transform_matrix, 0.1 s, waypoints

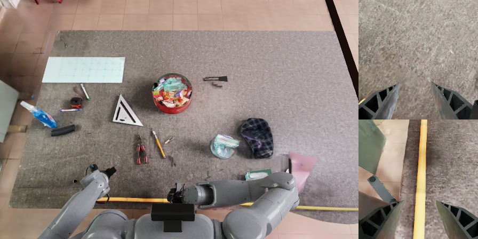R 124 40 64, -2 58 -82, 100 3 0, 43. L 234 359 103, 28 20 -94, 59 -81 1, 43. Camera 62 -18 1253, 38 1 -92, 1 -100 -1
right matrix: -0.019 1.000 -0.018 0.124 0.818 0.026 0.575 0.040 0.576 -0.004 -0.818 0.064; gripper: 0.043
left matrix: 0.753 0.593 0.285 0.234 0.557 -0.805 0.202 0.359 0.349 0.007 -0.937 0.103; gripper: 0.043

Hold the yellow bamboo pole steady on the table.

right matrix: -0.018 1.000 -0.018 0.124 0.817 0.025 0.576 0.040 0.576 -0.005 -0.818 0.064; gripper: 0.044
left matrix: 0.674 0.695 0.251 0.181 0.652 -0.719 0.239 0.403 0.346 0.003 -0.938 0.111; gripper: 0.042
